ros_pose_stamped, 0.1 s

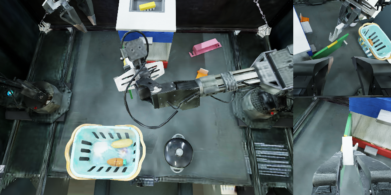R 58 72 257, 74 39 -55, 44 -90 -5, 15. L 148 200 342, -49 -54 -68, -85 47 24, 34. Camera -244 3 777, 34 2 -94, 3 -100 -1
right_pose: {position: {x: 0.0579, y: 0.0719, z: 0.2568}, orientation: {x: -0.861, y: -0.185, z: -0.456, w: 0.130}}
right_gripper: {position: 0.0153}
left_pose: {position: {x: 0.1483, y: 0.1997, z: 0.3418}, orientation: {x: 0.506, y: -0.766, z: 0.099, w: 0.385}}
left_gripper: {position: 0.0343}

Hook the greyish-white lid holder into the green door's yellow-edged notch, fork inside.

right_pose: {position: {x: 0.0751, y: 0.0824, z: 0.2417}, orientation: {x: -0.892, y: -0.144, z: -0.419, w: 0.085}}
right_gripper: {position: 0.0000}
left_pose: {position: {x: 0.1482, y: 0.1996, z: 0.3417}, orientation: {x: 0.506, y: -0.766, z: 0.099, w: 0.385}}
left_gripper: {position: 0.0349}
